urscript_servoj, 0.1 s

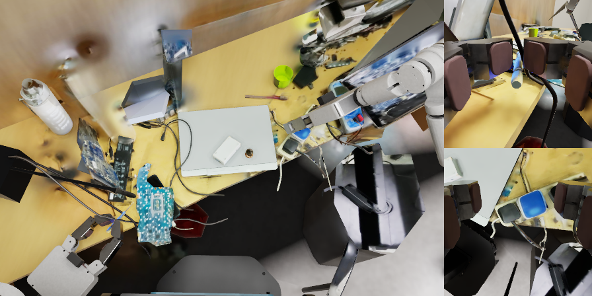R joints -25 57 56 -86 68 105 4, 597 -253 169, 24 29 -93, 52 -85 -14, 101. L joints 137 50 85 94 10 53 142, 299 305 77, 81 -59 -2, -59 -81 0, 13. Camera 73 -18 1241, 37 1 -93, 2 -100 0
servoj([-0.4425, 0.9874, 0.9783, -1.5074, 1.1880, 1.8358, 0.0655]) # right
rq_move(0) # right
servoj([2.3997, 0.8743, 1.4776, 1.6397, 0.1703, 0.9265, 2.4853]) # left
rq_move(222) # left

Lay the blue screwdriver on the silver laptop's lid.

servoj([2.3730, 0.8790, 1.4962, 1.6599, 0.1823, 0.8890, 2.4775]) # left
rq_move(223) # left
